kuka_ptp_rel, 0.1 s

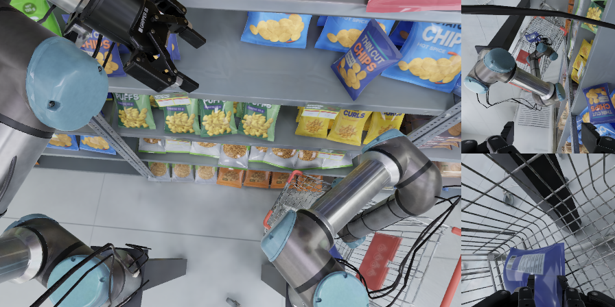R joints 42 14 96 -177 -111 15, 209 -453 -673, -51 2 -86, 74 52 -43, 30. L joints 60 -106 91 -95 -131 52, 350 27 415, -10 -69 -71, 99 -3 -11, 80. Camera 75 -41 840, 31 2 -95, 6 -100 0

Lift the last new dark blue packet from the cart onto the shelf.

R: PTP_REL {A1 -0.16, A2 -0.04, A3 0.08, A4 -0.04, A5 0.16, A6 -0.30}
R: GRIP(30.1)
L: GRIP(80.2)
